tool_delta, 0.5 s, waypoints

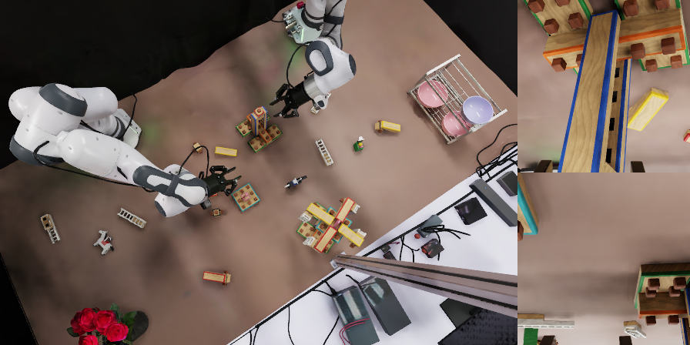R -102 1210 274, 69 54 48, -57 -1 82, 39. L 61 1123 523, -71 68 -15, 29 9 -95, 49. Camera 1329, 0 97 23, 100 0 0

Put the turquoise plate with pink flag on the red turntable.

R533430449502521501501 L493534465529480520499
